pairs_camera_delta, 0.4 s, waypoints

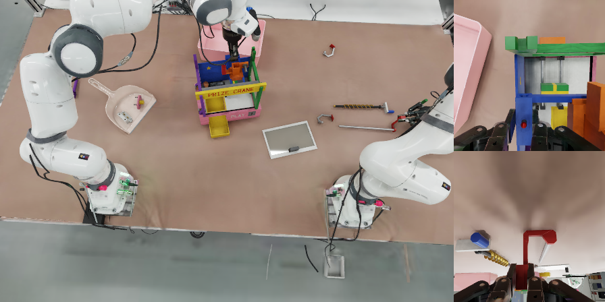R 825 -154 1145, -86 9 51, -9 94 -33, 14. L 23 -397 1014, 2 31 95, 17 94 -31, 20. Camera 1090, 1 -32 -95

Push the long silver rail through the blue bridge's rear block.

R: position x=+1 y=-18 z=-53 rotation rx=+0.1 ry=+0.0 rz=-0.1 grip=-14 | L: position x=+0 y=+0 z=+0 grip=-20
